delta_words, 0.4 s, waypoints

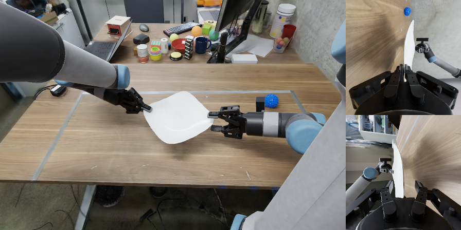R 129 503 443, -90 29 33, 28 96 -8, 56. L -106 504 511, 90 28 -34, 26 -96 -10, 6. Camera 626, -1 72 69, 100 2 0

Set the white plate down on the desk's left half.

R right 20 up 16 near 6 cw 1 open 29 L left 22 up 17 away 9 tipaway 0 close 6
